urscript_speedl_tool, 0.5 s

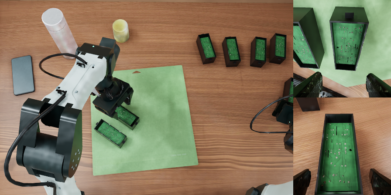R 496 835 288, 26 59 76, 95 0 -33, 75. L -74 771 245, 26 93 -24, 58 5 82, 48. Camera 863, 0 94 35, 100 -1 0

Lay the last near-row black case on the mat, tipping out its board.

speedl(in_tool([0.000, 0.001, 0.001, 0.00, 0.00, 0.00]), a=5) # right
rq_move(51) # right
speedl(in_tool([-0.001, 0.001, 0.000, -0.01, 0.00, 0.01]), a=5) # left
rq_move(126) # left
